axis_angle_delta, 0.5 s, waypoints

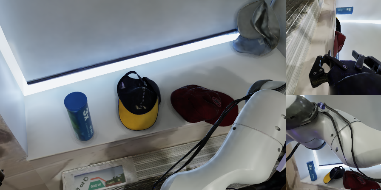R 387 -350 35, 67 74 -8, 6 5 100, 86. Camera -148 188 970, 63 -13 -77, -20 -98 1

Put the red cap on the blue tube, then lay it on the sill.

position: -0.7 1.0 1.6; rotation: 0.36 -0.76 0.53 1.9
